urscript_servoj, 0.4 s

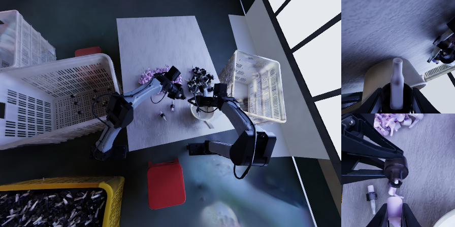R joints -4 83 49 -33 -47 -1, 306 -209 123, 32 71 -63, 24 -70 -67, 15. L joints -44 139 123 -45 32 -107, 350 -156 93, -8 -67 -74, 83 -46 32, 29. Camera 31 -11 745, 29 -10 -95, -3 -100 9
servoj([-0.0772, 1.4534, 0.8473, -0.5692, -0.8258, -0.0093]) # right
rq_move(217) # right
servoj([-0.7699, 2.4303, 2.1403, -0.7830, 0.5668, -1.8672]) # left
rq_move(181) # left

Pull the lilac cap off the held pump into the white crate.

servoj([-0.0745, 1.4517, 0.8462, -0.5466, -0.8206, -0.0014]) # right
rq_move(255) # right
servoj([-0.7674, 2.4328, 2.1509, -0.7916, 0.5843, -1.8580]) # left
rq_move(255) # left
